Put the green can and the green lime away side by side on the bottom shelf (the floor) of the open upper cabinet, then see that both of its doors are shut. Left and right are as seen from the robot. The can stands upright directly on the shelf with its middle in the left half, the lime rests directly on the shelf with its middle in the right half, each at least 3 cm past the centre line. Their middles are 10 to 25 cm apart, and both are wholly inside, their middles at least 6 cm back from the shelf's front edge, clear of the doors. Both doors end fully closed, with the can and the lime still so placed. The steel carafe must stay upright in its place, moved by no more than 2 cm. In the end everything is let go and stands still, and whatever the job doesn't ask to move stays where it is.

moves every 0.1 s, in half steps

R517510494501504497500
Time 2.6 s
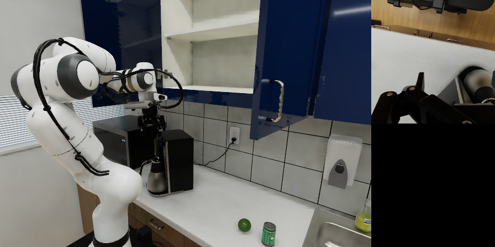C514 R460579488507599488413512548088e418505382

R533520490502510495500
R568540476506520489500
R600556463508528483500
R627572451510536478500
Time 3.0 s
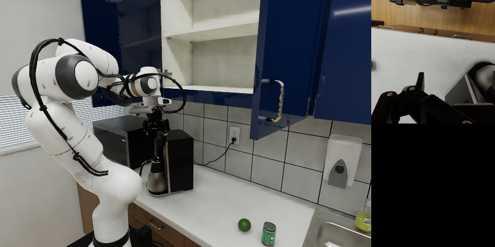C514 R469585486509599489418514555088e418505383

R642580440511542475500
R646584435514546472500
R648584435514548472500
R646584434514550472500
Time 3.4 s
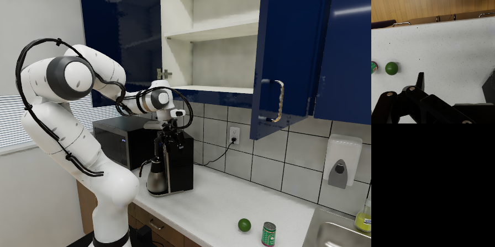C514 R491598478519598491434519573088e416505385

R646584435514550472500
R646586440513550470500
R647588442514550472500
R646592444512550473500
